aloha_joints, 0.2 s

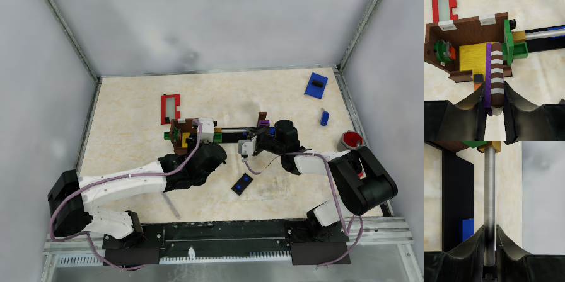R joints 24 84 28 33 -27 -76, 345 -102 107, 56 75 -35, 55 -2 83, 13. L joints -67 75 55 -24 -54 -33, 246 60 195, 91 -7 -41, -12 -99 -8, 16. Camera -194 7 963, 51 2 -86, -2 -100 -4
[-1.170, 1.313, 0.958, -0.412, -0.944, -0.570, 0.18, 0.423, 1.473, 0.483, 0.572, -0.478, -1.318, 0.14]

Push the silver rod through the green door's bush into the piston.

[-1.183, 1.310, 0.765, -0.107, -1.063, -0.572, 0.00, 0.423, 1.473, 0.483, 0.572, -0.477, -1.318, 0.00]
